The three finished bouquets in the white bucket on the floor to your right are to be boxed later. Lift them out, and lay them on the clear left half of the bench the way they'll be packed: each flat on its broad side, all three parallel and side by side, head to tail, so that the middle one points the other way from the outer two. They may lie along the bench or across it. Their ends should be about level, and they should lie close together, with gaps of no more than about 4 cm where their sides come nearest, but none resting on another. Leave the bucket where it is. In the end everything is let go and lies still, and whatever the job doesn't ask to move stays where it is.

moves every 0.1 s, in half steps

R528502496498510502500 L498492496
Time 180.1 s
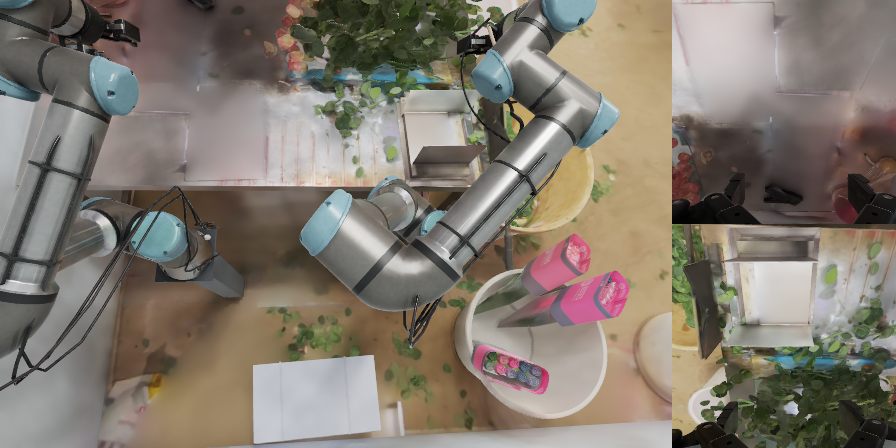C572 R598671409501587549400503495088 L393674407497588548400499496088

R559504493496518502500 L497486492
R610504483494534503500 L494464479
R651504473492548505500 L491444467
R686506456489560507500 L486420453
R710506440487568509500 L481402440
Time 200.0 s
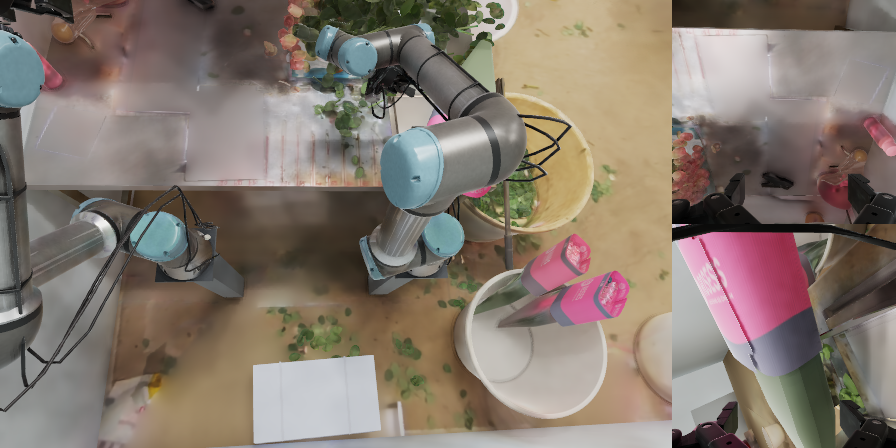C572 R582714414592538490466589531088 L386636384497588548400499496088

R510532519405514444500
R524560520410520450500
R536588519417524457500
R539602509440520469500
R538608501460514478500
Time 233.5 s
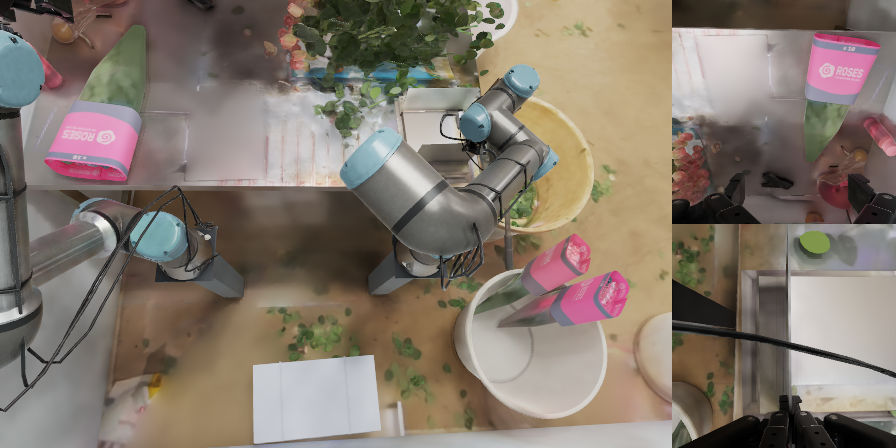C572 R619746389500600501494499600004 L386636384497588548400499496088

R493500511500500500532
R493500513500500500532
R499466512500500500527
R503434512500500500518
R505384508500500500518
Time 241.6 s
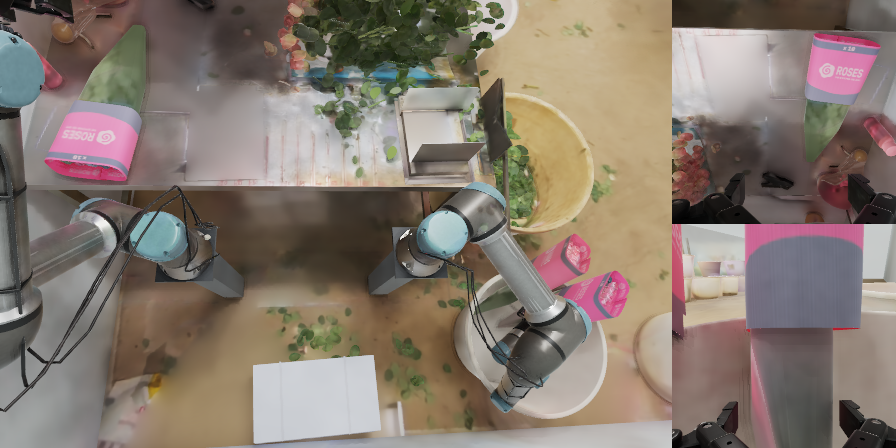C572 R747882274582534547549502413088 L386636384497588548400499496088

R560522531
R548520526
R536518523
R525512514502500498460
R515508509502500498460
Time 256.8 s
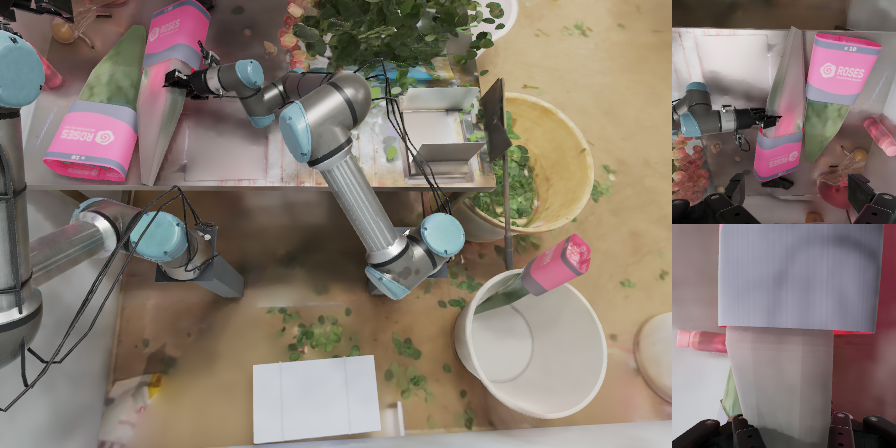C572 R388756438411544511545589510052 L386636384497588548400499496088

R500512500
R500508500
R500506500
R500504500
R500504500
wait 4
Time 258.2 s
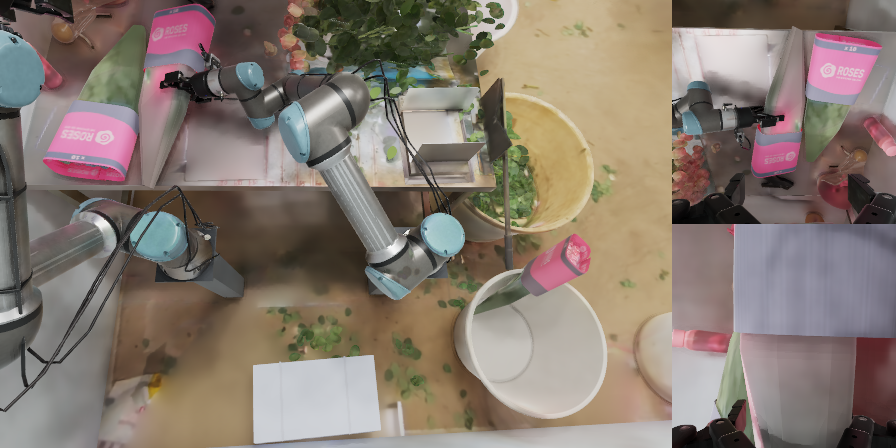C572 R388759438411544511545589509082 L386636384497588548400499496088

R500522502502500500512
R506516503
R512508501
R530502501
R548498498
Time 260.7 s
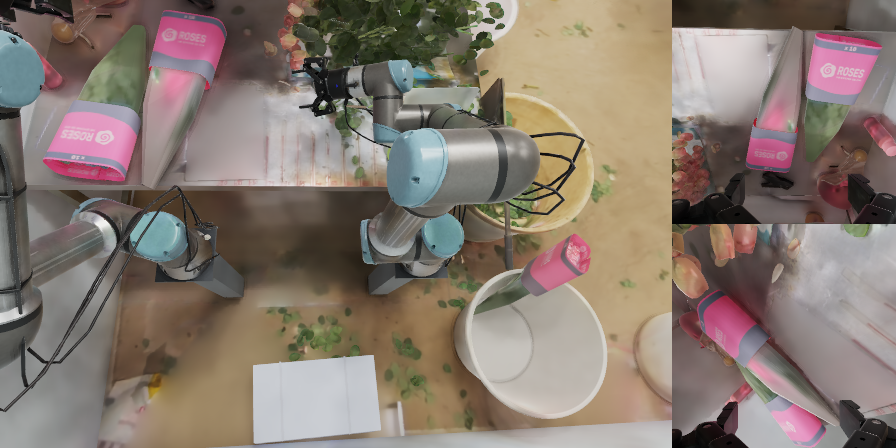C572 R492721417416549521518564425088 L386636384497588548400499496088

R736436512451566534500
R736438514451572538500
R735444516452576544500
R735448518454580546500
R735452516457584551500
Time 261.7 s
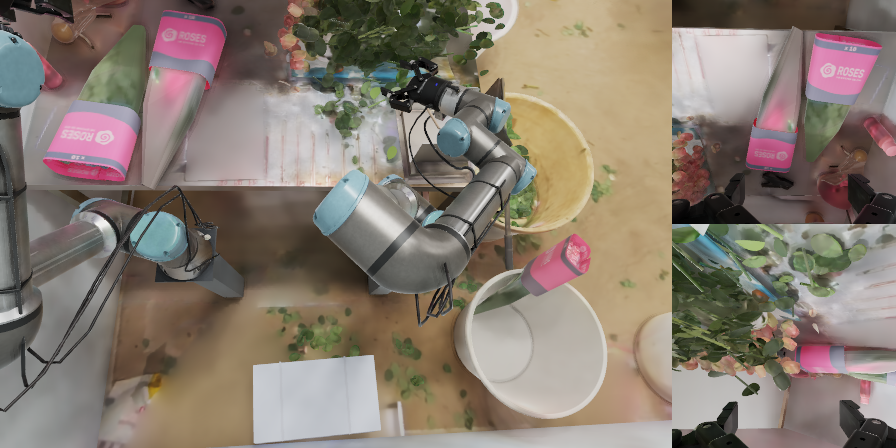C572 R553708422427533560444520420088 L386636384497588548400499496088

R514496501500506504500
R506498501
hold
hold
hold
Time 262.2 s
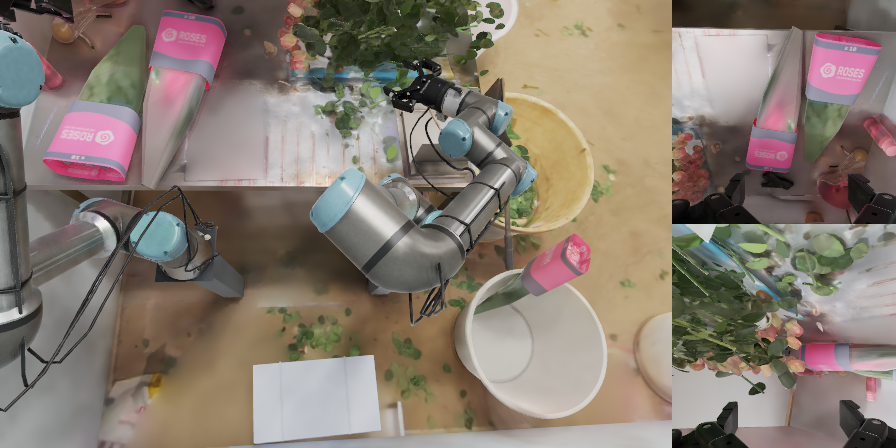C572 R554708422428532562441519421088 L386636384497588548400499496088

hold
hold
R556492501493520513500
R616484502485542529500
R673474499480564546500
R713466496477578560500
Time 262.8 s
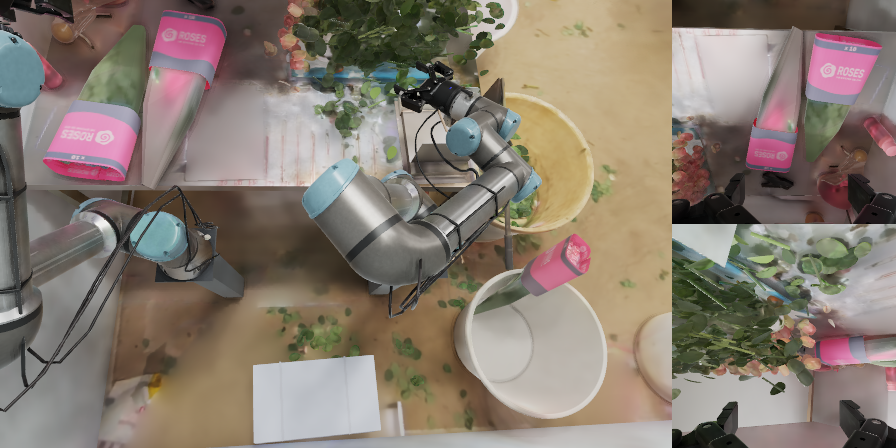C572 R565707422434528570429509430088 L386636384497588548400499496088

R732462488476584570500
R741458481479586577500
R744456469483586581500
R744456459489584583500
R745458447494582588500
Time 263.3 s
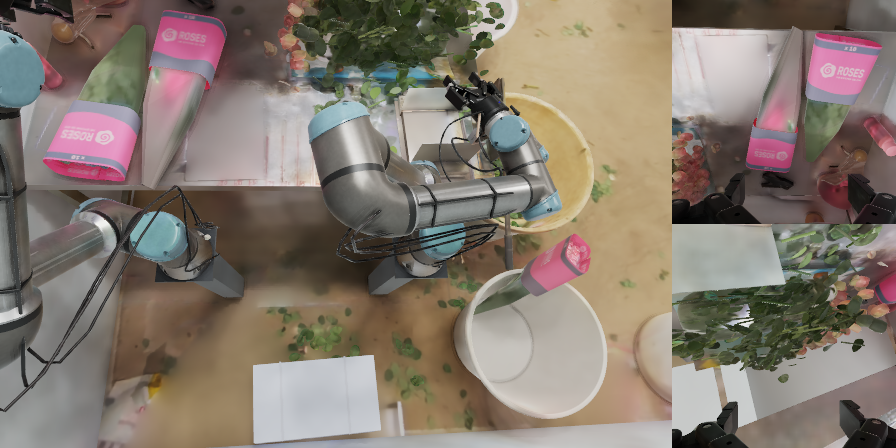C572 R601701419462516591410470467088 L386636384497588548400499496088

R744462437500580588500
R741470427508578591500
R740478416512576591500
R737492406518574592500
R734504398522572590500
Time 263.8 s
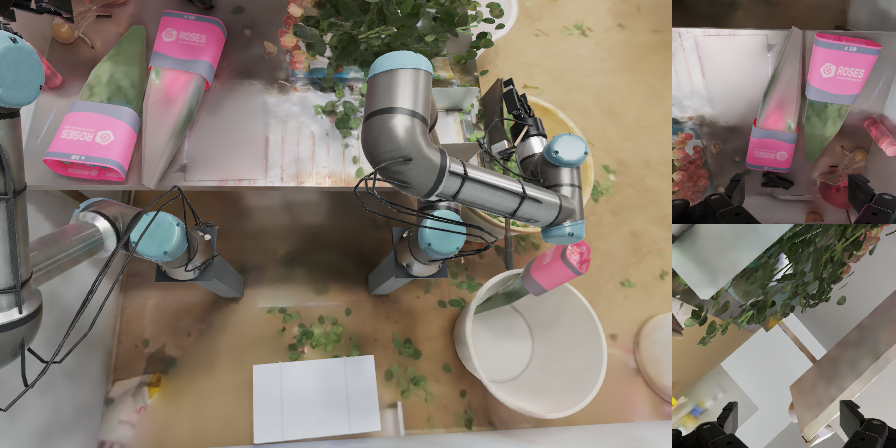C572 R637697409497503600428431499088 L386636384497588548400499496088

R727524387524570592500
R721538379526568593500
R710558368526568595500
R699574361526566597500
R683592353525562601500
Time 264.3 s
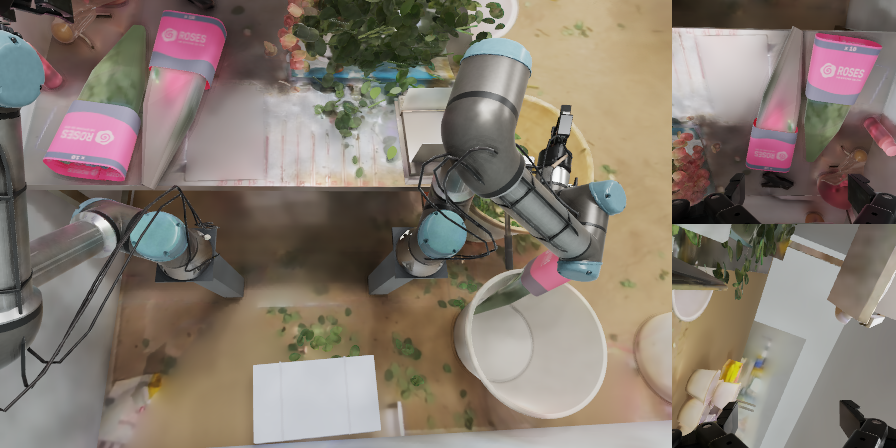C572 R670703391533497594471405507088 L386636384497588548400499496088

R672606346525560605500
R654620341525556607500
R641632336525552609500
R621642332527546609500
R607648329527542609500
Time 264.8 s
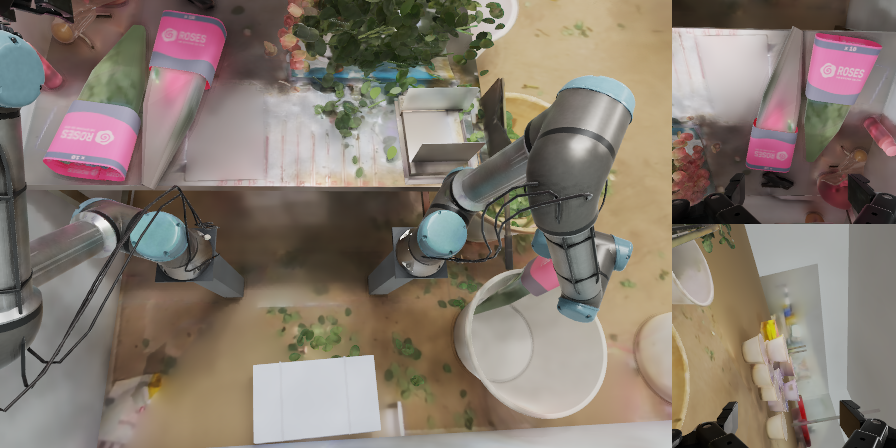C572 R693721367557512581527404495088 L386636384497588548400499496088

R591654325527538609500
R581658324527534607500
R568660321527532605500
R558660318529530605500
R548658313527530603500
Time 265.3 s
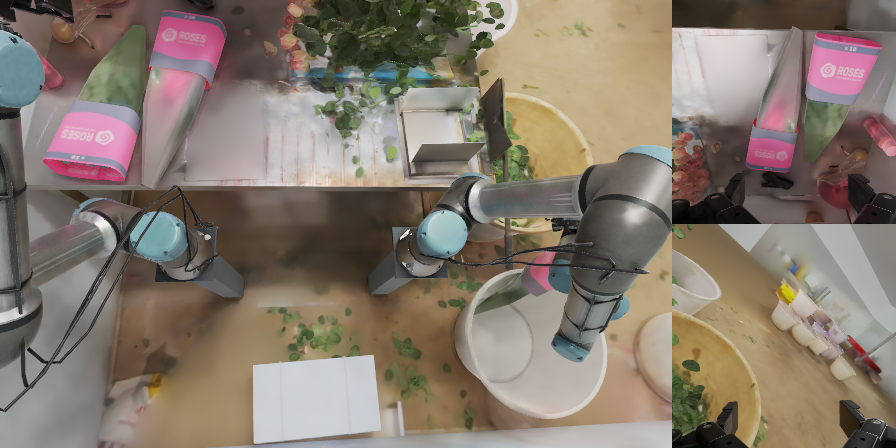C572 R706745341559534573571434474088 L386636384497588548400499496088

R541656309527530603500
R533654306525532605500
R527650302523532604500
R523656307517534600500
R518662313514534596500
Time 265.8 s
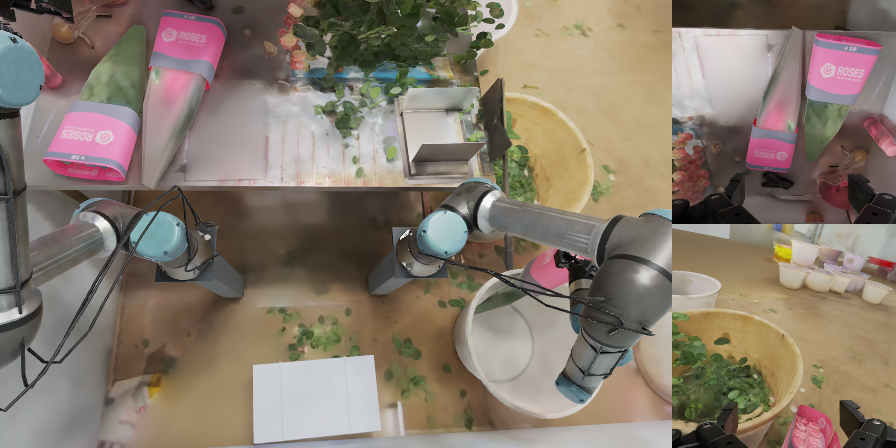C572 R711768312546555570588483455088 L386636384497588548400499496088

R512674340509530579500
R507684368506526565500
R504672410504520545500
R499656442502514528500
R499612468501508516500
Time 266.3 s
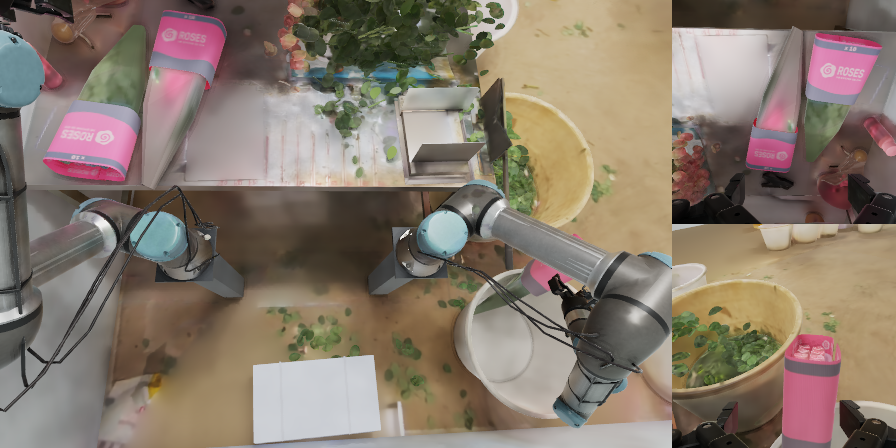C572 R713794294536565567582511444088 L386636384497588548400499496088

R500574482499504508500
R499542490
R501520494
R500510496
R500504498
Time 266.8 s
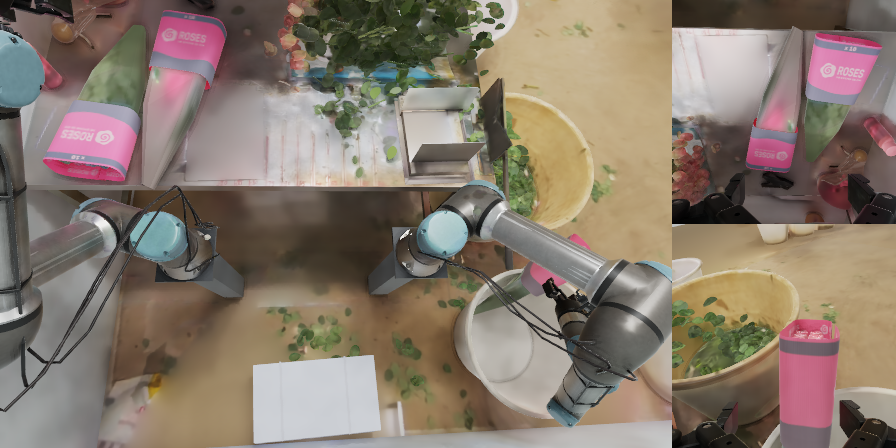C572 R713801293535567566581513443088 L386636384497588548400499496088

hold
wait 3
R500522498502500500500
R500546496
R501588490506500499500
R501620488506500497500
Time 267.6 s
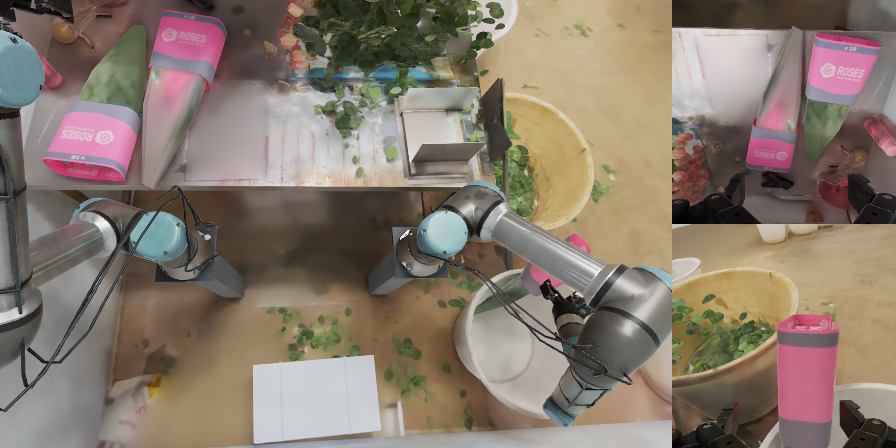C572 R713806292535566567581514443088 L386636384497588548400499496088

R501656484508500497500
R502682482508502495500
R499700484508502495500
R499710488508502495500
R500702498506502497500
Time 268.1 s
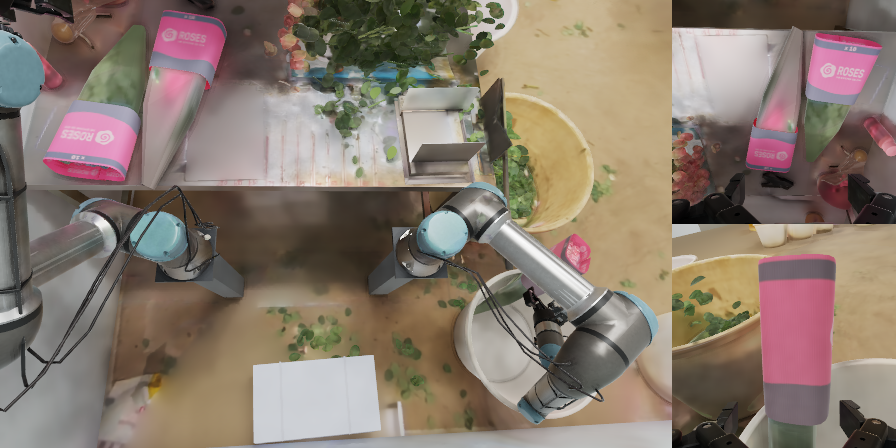C572 R713833289537562569581515443088 L386636384497588548400499496088

R501690508
R501660514
R501632516
R501590514
R501556510
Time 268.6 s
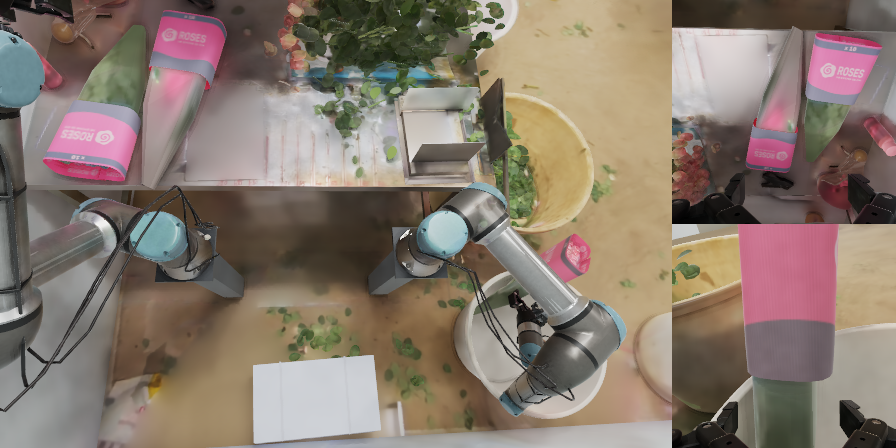C572 R713856290538561570581515443088 L386636384497588548400499496088

R501530508
R502514504
R502506504
hold
hold
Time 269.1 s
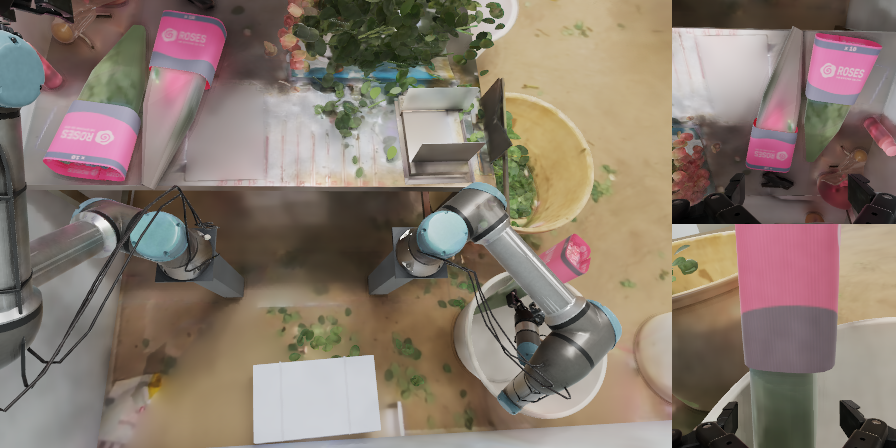C572 R713859291538561570581515443088 L386636384497588548400499496088

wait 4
R503506508
R506514519
R513528533500500498500
R518540546
R524548552
R527552557498498498500
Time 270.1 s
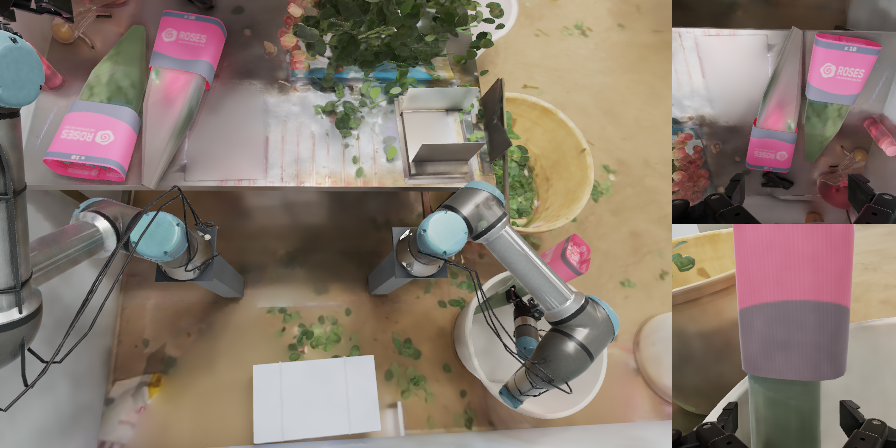C572 R715863296538561570581514443088 L386636384497588548400499496088

R527550555
R528546553
R522538542
R517530534
R512520523500500500460
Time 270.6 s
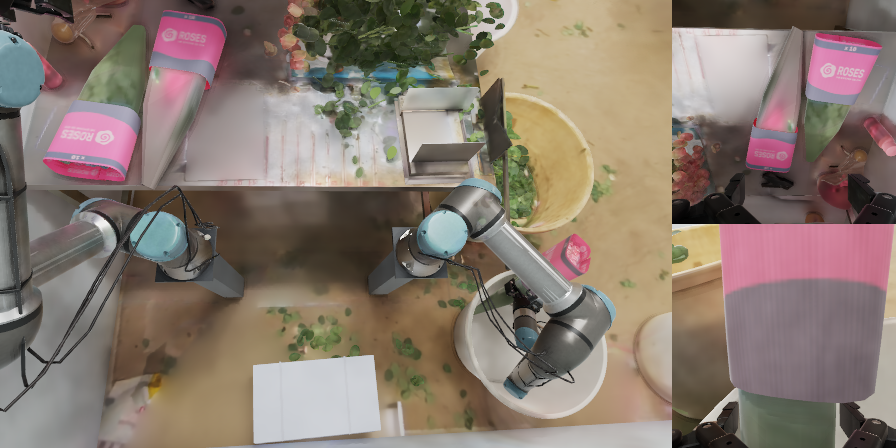C572 R719870303538561570582513444088 L386636384497588548400499496088

R507512513500500500460
R503508506500500500460
R502504504
R497504506500500502460
R496498500500500502460
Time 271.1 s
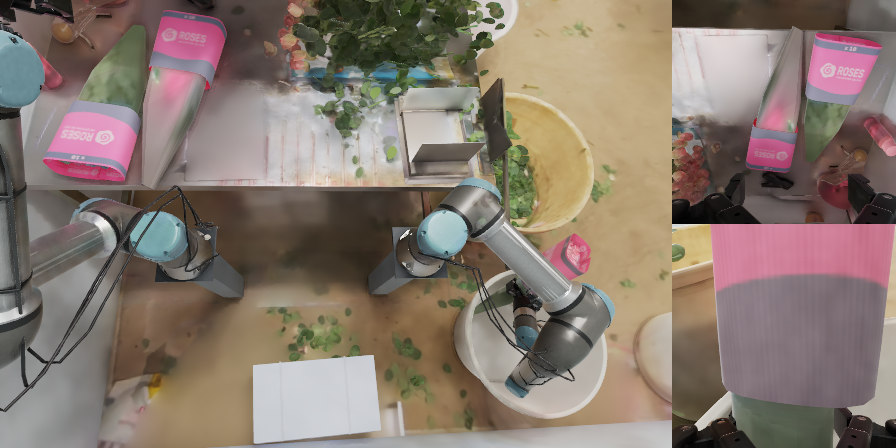C572 R720870304538561569581513443075 L386636384497588548400499496088

R496498500500500502460
R496498500500500502460
R496498500
R496498500
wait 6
R500472496
R503444492500500498490
R508392481497500488490
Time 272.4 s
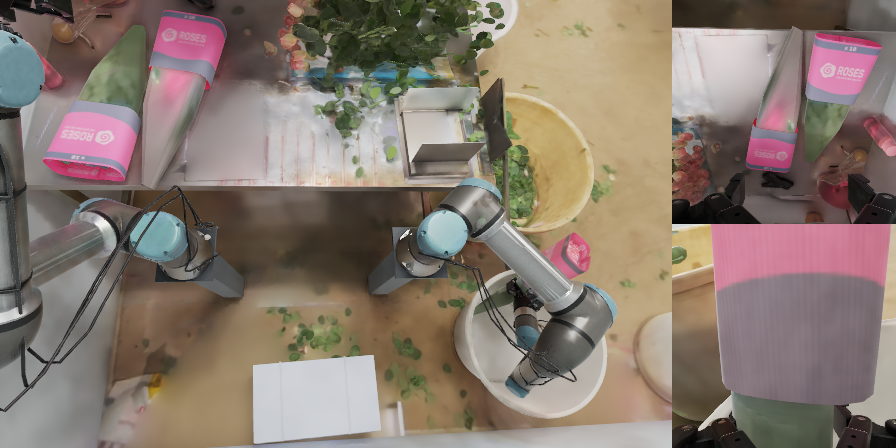C572 R719868304538561569581514444074 L386636384497588548400499496088

R515348469492500479490
R521310464485500463460
R523286464478500450460
R522270480473496437460
R516262495468492431460
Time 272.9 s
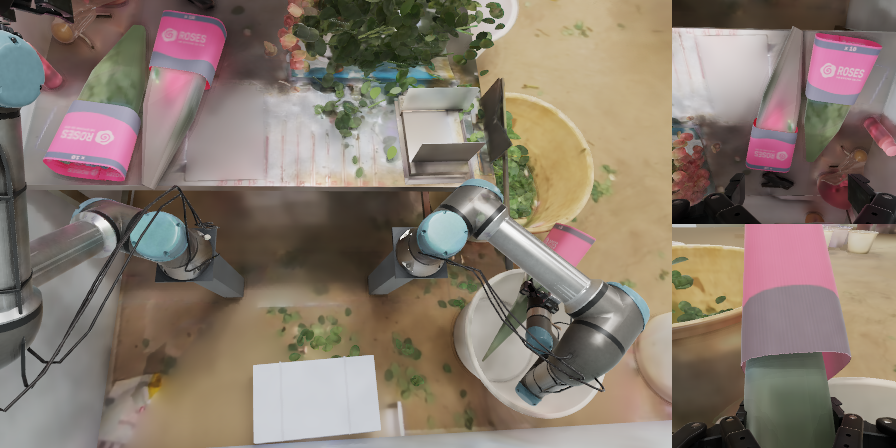C572 R722840300550558565582493444066 L386636384497588548400499496088

R510260527468486429460
R501262552468482429460
R493270580472478433490
R487276599473474437490
R480284619477472444490
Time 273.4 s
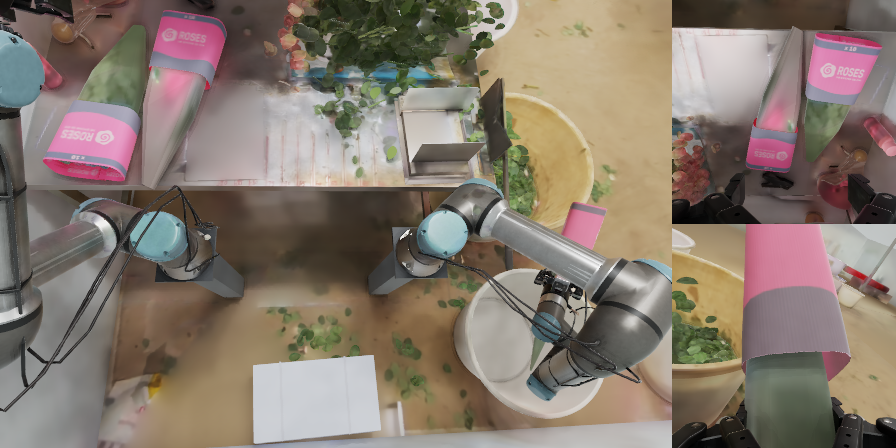C572 R723805308562547562578456456066 L386636384497588548400499496088

R473290628478472448490
R466296636482474454490
R460298637484476456490
R454302641485478461490
R448304640487480463490
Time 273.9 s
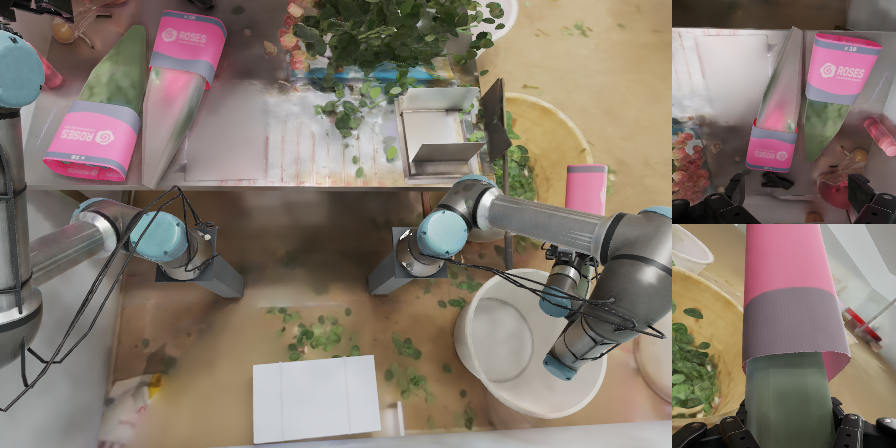C572 R718775328564538567569434471066 L386636384497588548400499496088

R457352607490484471490
R470398574494490481490
R480442542497494490490
R490470521499498494490
R495486510
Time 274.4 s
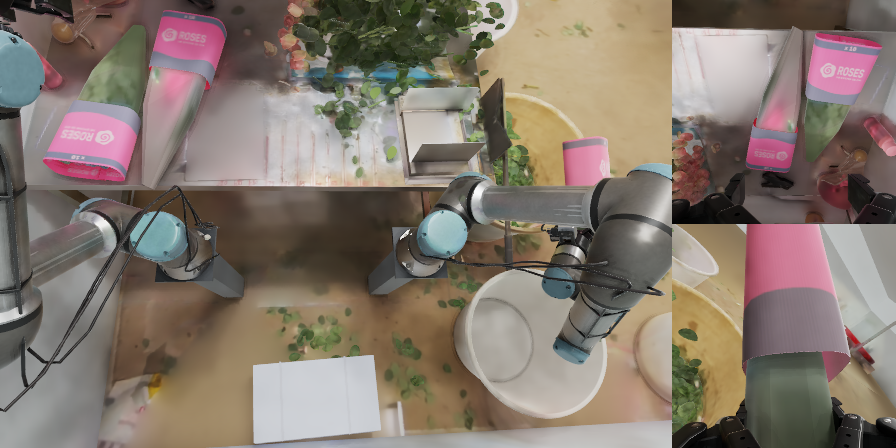C572 R714760339564534569564427477066 L386636384497588548400499496088

R498492504
R500496502
hold
hold
hold
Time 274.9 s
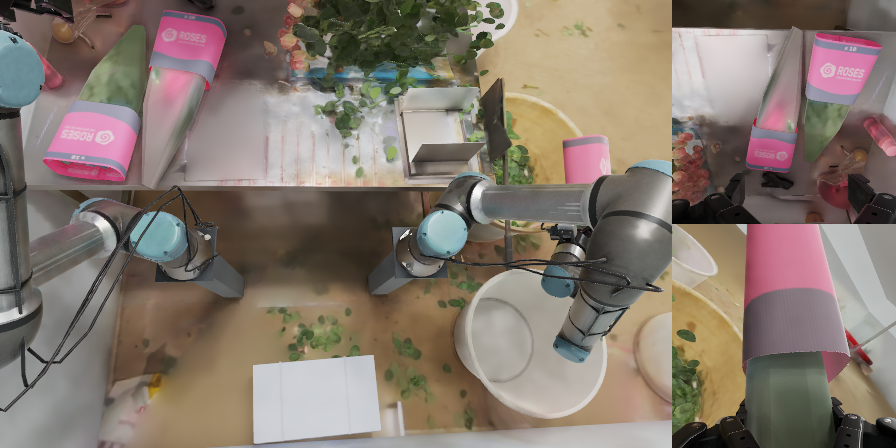C572 R713759339564534569563426477066 L386636384497588548400499496088

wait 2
R502498500495498494490
R504492502489496485490
R508482505480492474490
R509474507475490464490
R509464511470488455490
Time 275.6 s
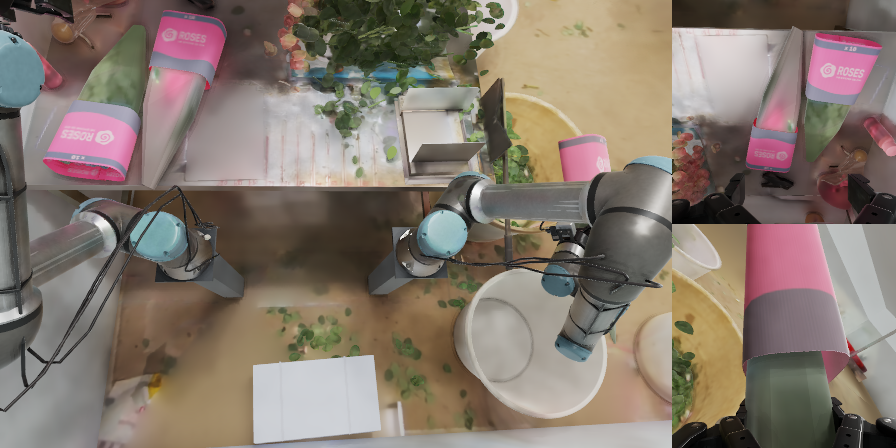C572 R714757340566532568557419483066 L386636384497588548400499496088

R511456513466488449490
R511448517463488445490
R510440519463488441490
R510426525463488439490
R509414531465488437490
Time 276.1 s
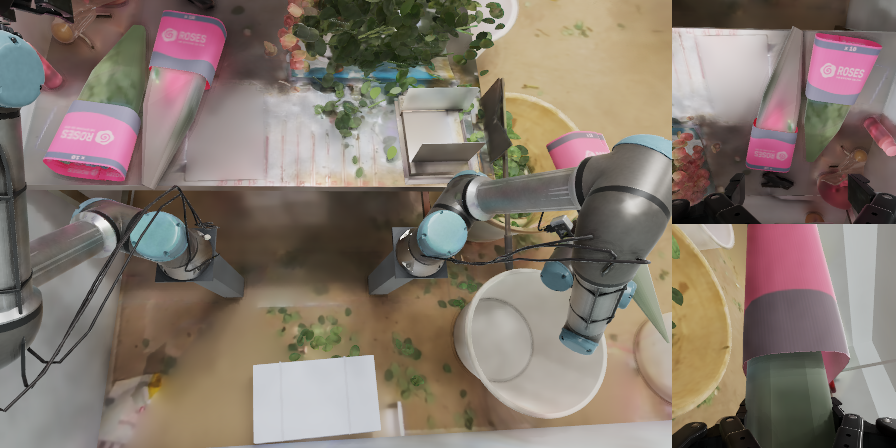C572 R716749342570525567532405503066 L386636384497588548400499496088

R504388545475488440490
R497366556487486445490
R482352569503484462490
R467348579518482477490
R442356593523474488490
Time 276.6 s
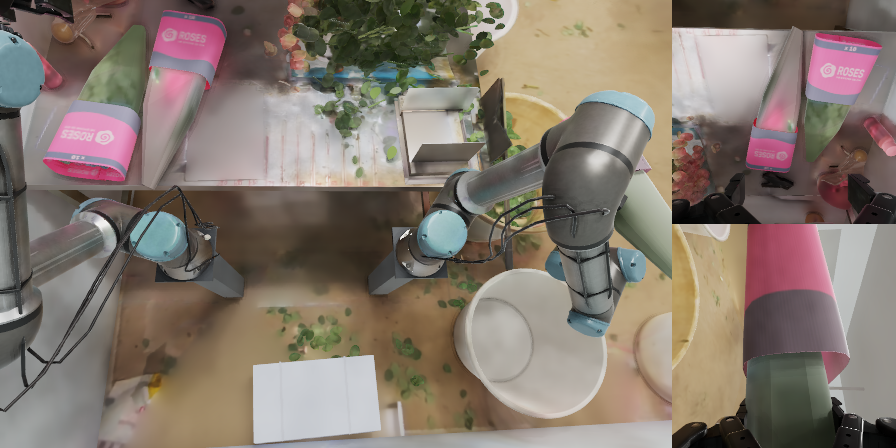C572 R715729350569511571507401508066 L386636384497588548400499496088

R421368606524468496490
R398386614518460496490
R381402618512454495490
R365420619509450493490
R355430616505448490490
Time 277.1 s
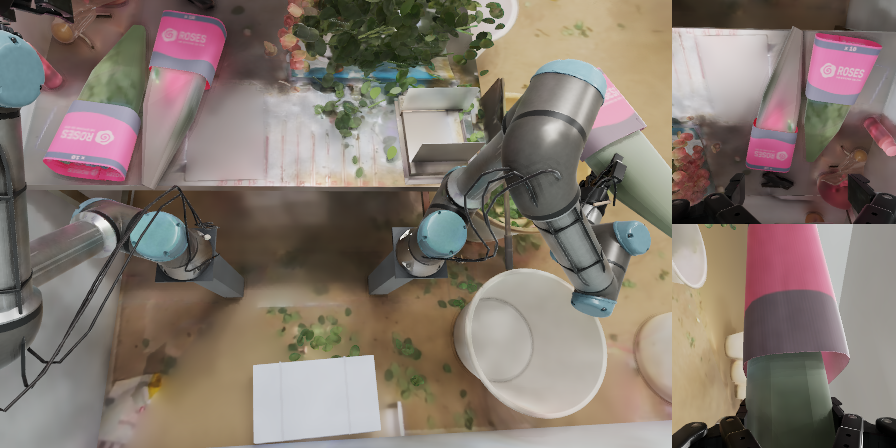C572 R700712367553501585503400499066 L386636384497588548400499496088

R348442613503446490490
R342450609501444490490
R336458604499444492490
R331462600501444494490
R327466595500442498490
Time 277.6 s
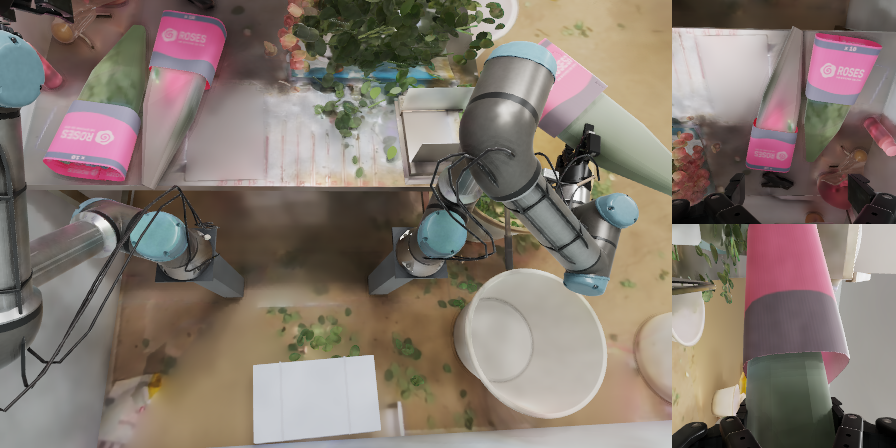C572 R676704384527498596498400499066 L386636384497588548400499496088

R323470591500442502490
R320476587500440504490
R318482583499440506490
R360488562500454504490
R404492540500470504490
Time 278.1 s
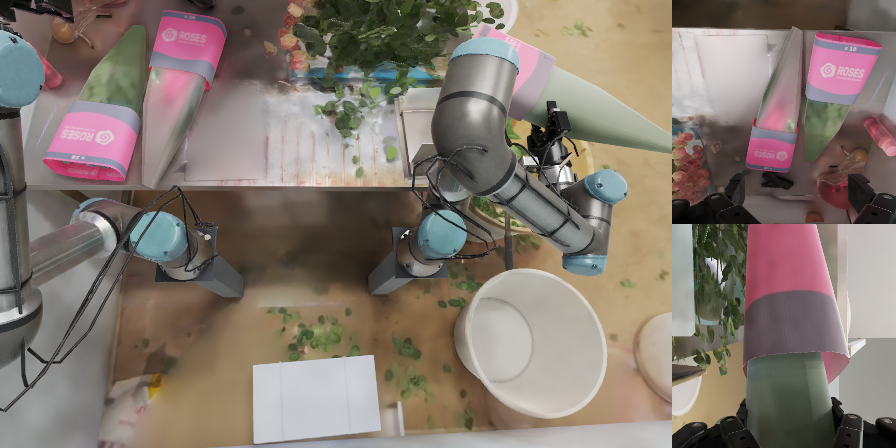C572 R651701396497498600500400498066 L386636384497588548400499496088

R446496521500482502490
R473498510500492502490
R488500505
R494500503
hold
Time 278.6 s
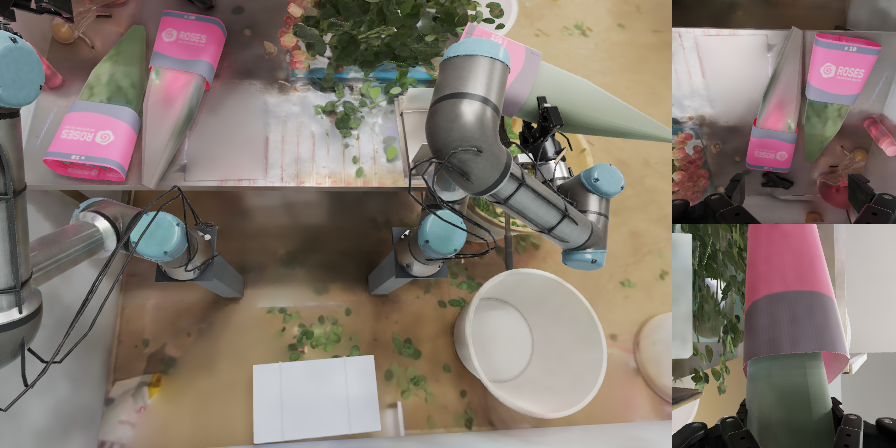C572 R646700398492499600501400499066 L386636384497588548400499496088

hold
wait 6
R483498507500494498490
R465498513500488498490
R429498526498476498490
R398498537498466498490
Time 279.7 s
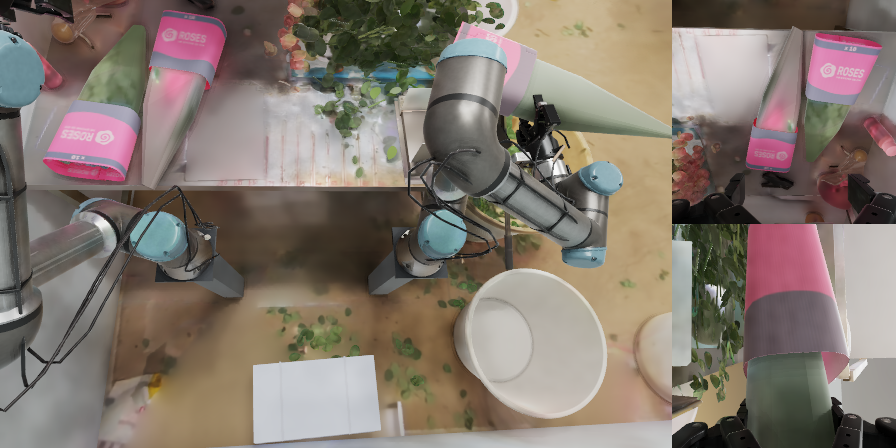C572 R642700400488499599501400499065 L386636384497588548400499496088

R366500545498456498490
R341502550498450498490
R325504551498444498490
R315506548500442498490
R310506544500440498490
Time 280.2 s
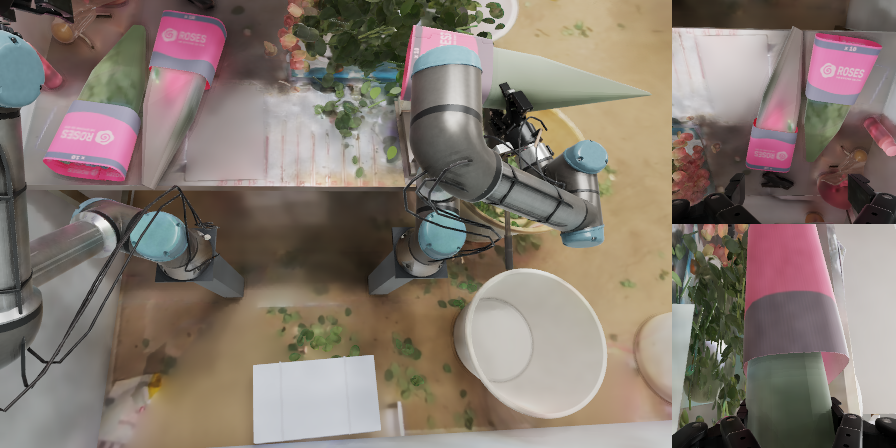C572 R619701408463500593500400500065 L386636384497588548400499496088

R306506539500440498490
R304504533500440498490
R303502527500438498490
R301502521500438500490
R302500517498438500490
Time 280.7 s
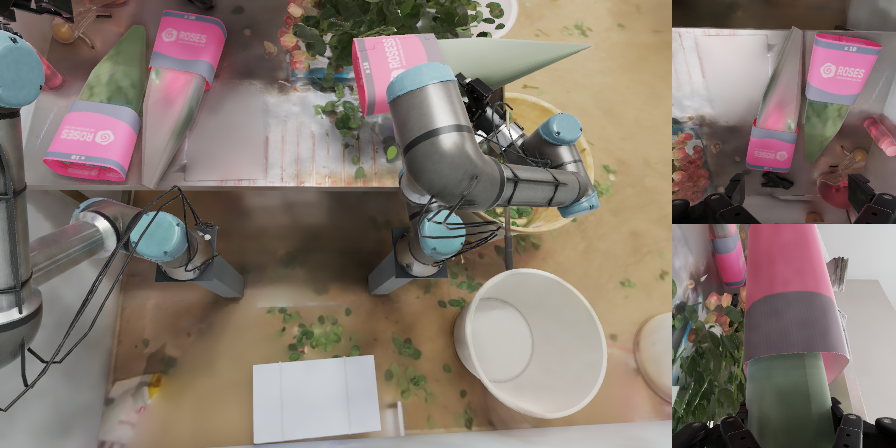C572 R590701413436500577500400499065 L386636384497588548400499496088

R304500513498440500490
R304500509498440500490
R305500505500440500490
R305502503500440500490
R303504499500440498490
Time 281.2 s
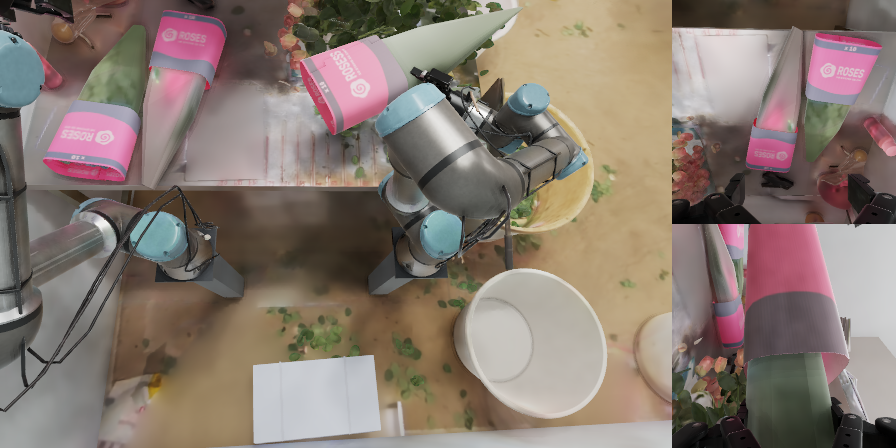C572 R560701415415500553500400500065 L386636384497588548400499496088

R304506497500440498490
R304506493500440498490
R304506491500438496490
R304508489498436496490
R304508487499436494490
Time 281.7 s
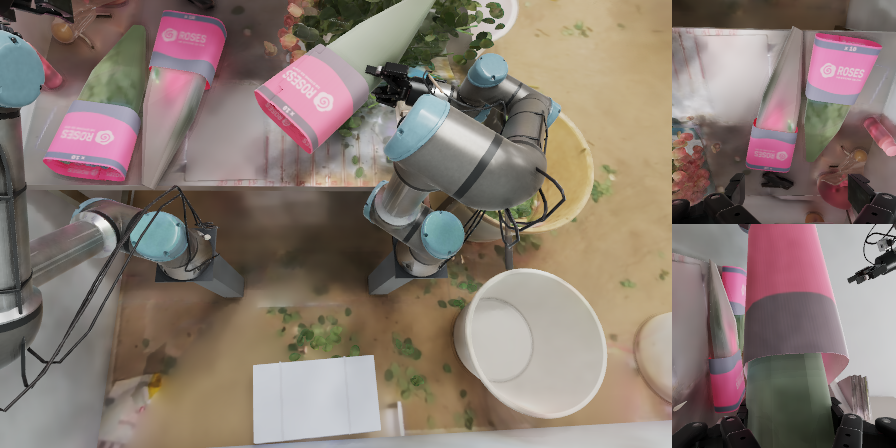C572 R531702414403502523498400500065 L386636384497588548400499496088

R305510485497434492490
R305510485497434490490
R304514487499436486490
R306518487501438484490
R306522491506442482490
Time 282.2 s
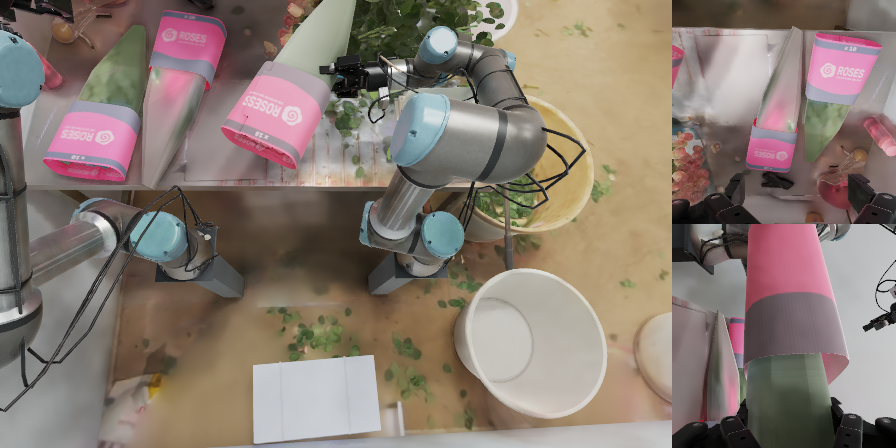C572 R502704412401508490492400500065 L386636384497588548400499496088

R306524493508446481490
R307526499510454481490
R307528505508460479490
R312528514504470478490
R319528522500478480490
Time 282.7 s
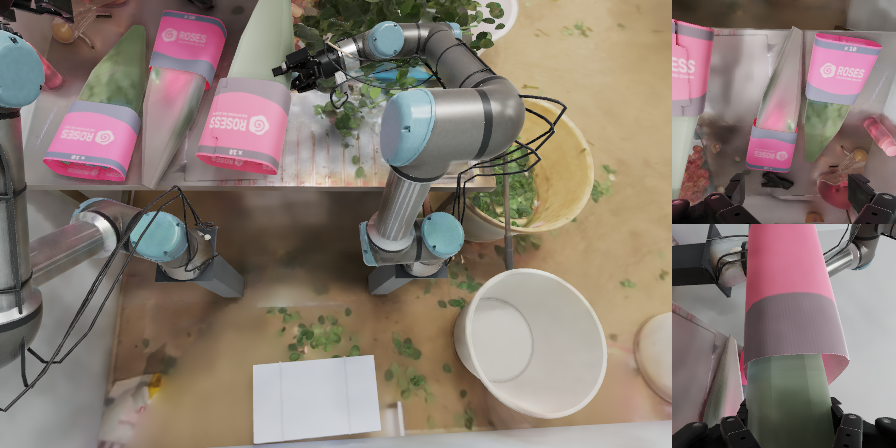C572 R474709412407519467482402494065 L386636384497588548400499496088

R331530528494486479490
R343532533488492481490
R354544536482498480490
R362556536478504480490
R383582534477506482490
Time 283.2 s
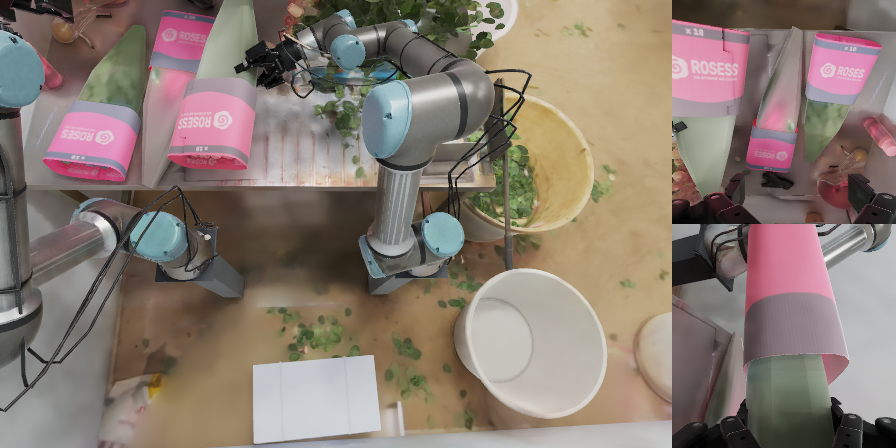C572 R451715418411526462472404500065 L386636384497588548400499496088

R399606529479508484490
R428612518485506491490
R451612510489504493490
R472584504492502495490
R484558499
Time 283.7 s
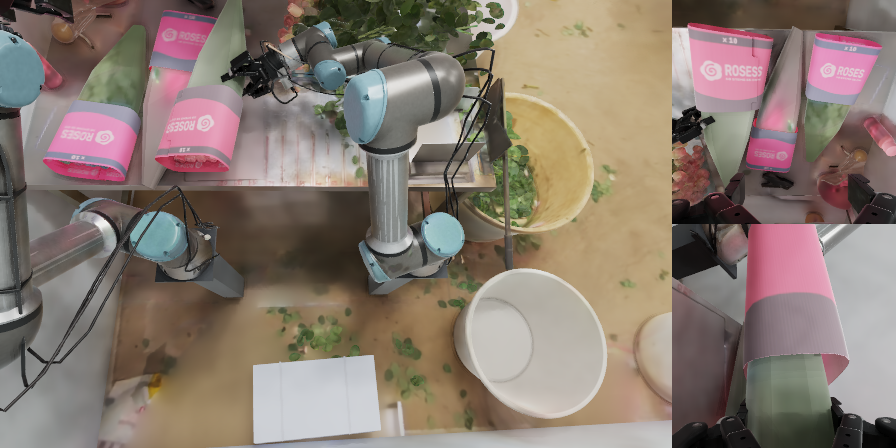C572 R440730421411528463467406508065 L386636384497588548400499496088

R492534499
R496518498
R498510498
R498506498
hold
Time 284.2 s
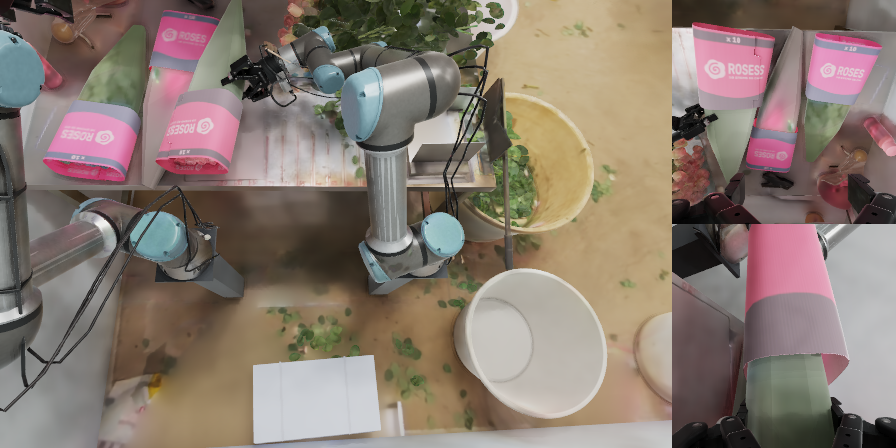C572 R440733421412528462466406509065 L386636384497588548400499496088

hold
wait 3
R502508502500500502490
R506520503
R510542503499500506490
R514558505499500506490
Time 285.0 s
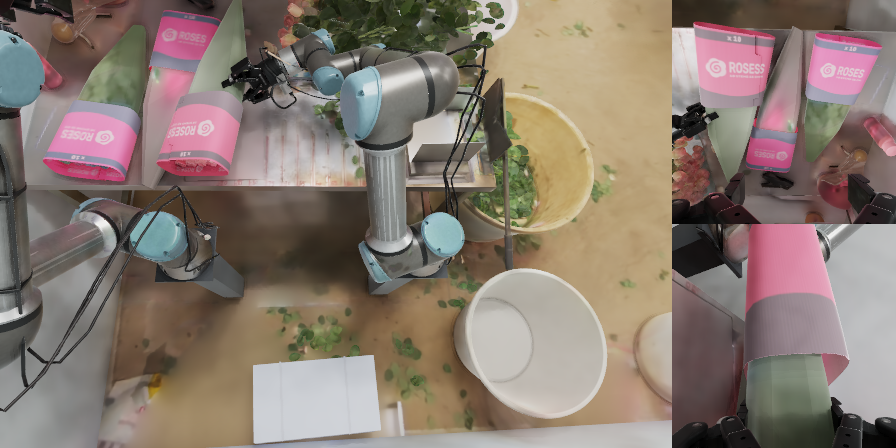C572 R440736420412527462467406509065 L386636384497588548400499496088

R514574505499502508490
R514584505499502508490
R512586505499502506490
R510584505
R508572505
